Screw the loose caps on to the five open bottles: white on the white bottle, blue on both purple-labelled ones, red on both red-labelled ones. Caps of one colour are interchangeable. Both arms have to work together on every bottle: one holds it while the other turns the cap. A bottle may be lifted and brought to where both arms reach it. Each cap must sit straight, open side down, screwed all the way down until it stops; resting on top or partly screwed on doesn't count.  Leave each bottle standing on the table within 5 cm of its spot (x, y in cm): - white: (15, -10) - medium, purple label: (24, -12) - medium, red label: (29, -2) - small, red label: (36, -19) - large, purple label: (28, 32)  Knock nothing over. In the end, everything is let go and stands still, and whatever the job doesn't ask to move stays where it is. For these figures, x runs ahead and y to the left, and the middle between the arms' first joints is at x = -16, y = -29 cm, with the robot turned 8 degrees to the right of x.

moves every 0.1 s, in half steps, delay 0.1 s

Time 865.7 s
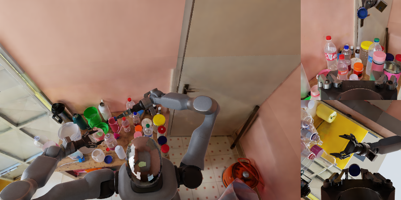C556 R438744379411516457512418444029e571691366 L412774364565550557566500425084e375674256

R523496504534500487490 L489570475483482514500
R519492507536500488490 L490568473483482514500
R512494503520500494490 L495542482490490508500
R511494501518500495490 L498538486490492507500
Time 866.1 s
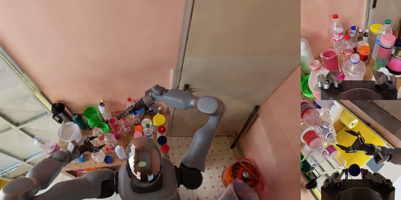C556 R442744380413534463505433426029e573681359 L409787360552562559575500434084e378670259

R514500502521500492490 L492544488490490508500
R512492503520500494490 L498542486490490507500
R506496501512500497490 L500528491494494504500
R506496501511500496490 L504522495
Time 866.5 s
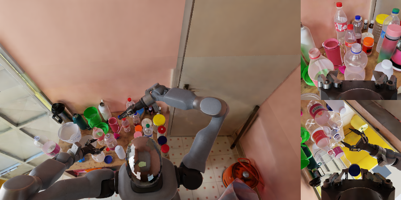C556 R445744381415542468502443418029e575677355 L408794358545567559579501439084e377669261

R508496502512500497490 L505522502497498503500
R506494501512500497490 L505522504
R506498501508500497490 L508518502
R504496500507500499490 L504516502497498501500
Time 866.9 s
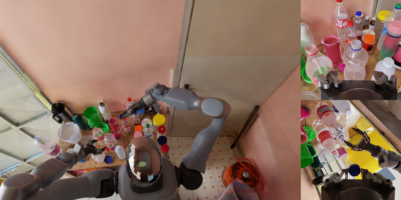C556 R446744382416547472501449414029e576674353 L409798359543569558580501440084e375671263

R504498502507500499490 L502514501e495502515
R504496500508500497490 L504512502
R504496500508500497490 L504514502497498501500
R503496499 L502512501
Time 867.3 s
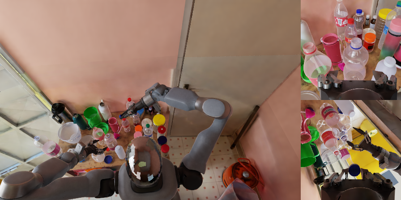C556 R447744382417550474500454411029e576673352 L409800360542570558580501441084e373672265

L503506497
L502504496
L499504497
L499504497
L499504497
hold
